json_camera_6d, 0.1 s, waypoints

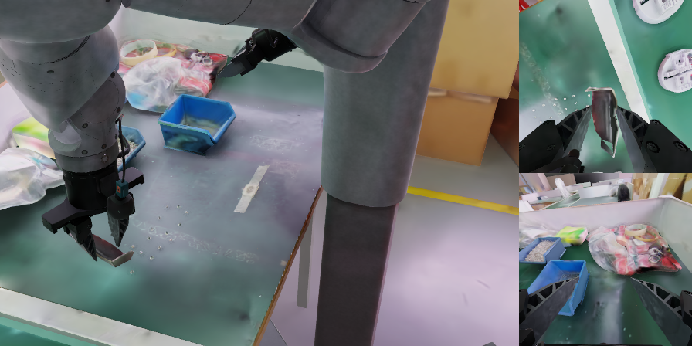R -62 -212 1223, -79 38 48, 26 -50 82, 82. L -217 101 847, 0 79 61, -67 45 -59, 36. Camera 678, 0 -79 -61
{"right": {"position": [-0.062, -0.212, 1.223], "rotation": [-0.551, -0.779, -0.299, 0.261, -0.502, 0.825], "gripper": 0.082}, "left": {"position": [-0.217, 0.101, 0.847], "rotation": [0.738, 0.412, -0.534, -0.674, 0.446, -0.589], "gripper": 0.036}}

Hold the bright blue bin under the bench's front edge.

{"right": {"position": [-0.078, -0.179, 1.187], "rotation": [-0.598, -0.753, -0.275, 0.307, -0.532, 0.789], "gripper": 0.082}, "left": {"position": [-0.217, 0.100, 0.846], "rotation": [0.738, 0.412, -0.534, -0.674, 0.445, -0.589], "gripper": 0.034}}
